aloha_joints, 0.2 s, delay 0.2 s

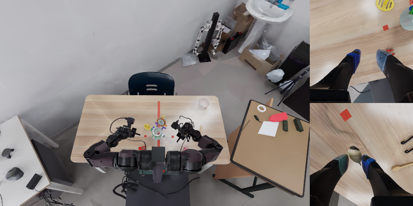R joints 38 48 -64 94 46 11 -59, 274 -169 94, 14 5 -99, 82 -57 9, 20. L joints -24 -70 41 120 -66 25 55, 261 194 185, 40 -11 -91, -27 -96 0, 25. Camera -195 22 1337, 51 1 -86, 2 -100 0
[-0.422, -1.220, 0.710, 2.088, -1.150, 0.444, 0.964, 0.27, 0.660, 0.836, -1.113, 1.638, 0.809, 0.197, -1.035, 0.22]

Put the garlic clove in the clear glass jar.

[-0.422, -1.220, 0.710, 2.088, -1.150, 0.444, 0.964, 0.27, 0.661, 0.736, -1.114, 1.801, 0.779, -0.001, -1.147, 0.15]
